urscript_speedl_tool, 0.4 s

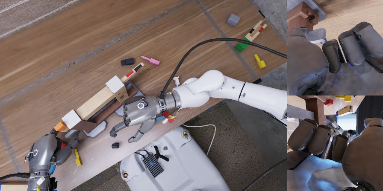R -70 634 -7, -51 53 -68, 86 40 -33, 44, tips -25 -137 238, -22 -186 238, -4 -138 138, 19 -142 130, 32 -145 124. L -258 674 10, 37 85 38, -70 -2 72, 30, tips -49 147 229, -46 183 229, -18 138 131, 4 142 127, 22 145 123. Camera 768, 0 98 21, 100 0 0

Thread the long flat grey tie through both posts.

speedl(in_tool([0.000, 0.000, 0.000, 0.00, 0.00, 0.00]), a=5) # right
rq_move(131) # right
set_thumb([0.000, 0.000, 0.000]) # right
set_index([0.000, 0.000, 0.000]) # right
set_middle([0.000, 0.000, 0.000]) # right
set_ring([0.000, 0.000, 0.000]) # right
set_little([0.000, 0.000, 0.000]) # right
speedl(in_tool([-0.025, -0.001, -0.082, 0.05, -0.26, -0.03]), a=5) # left
rq_move(249) # left
set_thumb([0.010, 0.017, -0.008]) # left
set_index([0.008, -0.021, -0.008]) # left
set_middle([0.000, 0.000, 0.000]) # left
set_ring([0.000, 0.000, 0.000]) # left
set_little([0.000, 0.000, 0.000]) # left
